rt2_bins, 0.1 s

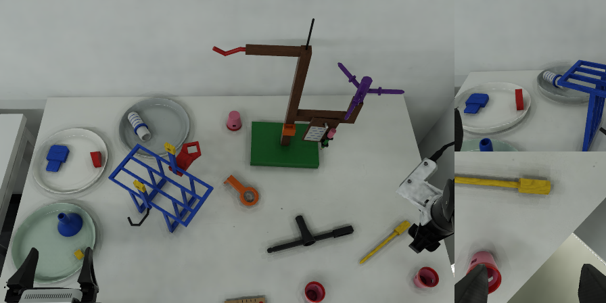R 251 -393 149, 14 -21 -97, 66 -71 25, 55. L 185 298 199, 100 1 -8, 1 -100 -2, 89. Camera -12 5 912, 50 0 -87, 0 -100 0

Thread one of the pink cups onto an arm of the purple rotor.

0 123 125 123 132 129 114 93 128 128 128 128 128 128 0
